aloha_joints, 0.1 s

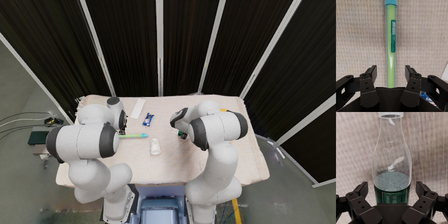R joints 11 14 4 -147 36 163 35, 442 -139 34, 4 20 -98, -99 17 0, 85. L joints 29 -6 -25 -156 -4 151 -132, 398 280 107, 0 0 -100, 100 8 0, 50. Camera -174 -37 1191, 57 2 -82, 6 -100 2
[0.501, -0.098, -0.442, -2.726, -0.077, 2.635, -2.308, 0.59, 0.190, 0.252, 0.064, -2.561, 0.623, 2.846, 0.612, 1.00]

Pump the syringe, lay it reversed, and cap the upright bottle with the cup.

[0.497, -0.098, -0.437, -2.726, -0.087, 2.635, -2.198, 0.92, 0.187, 0.255, 0.066, -2.559, 0.622, 2.846, 0.605, 0.53]
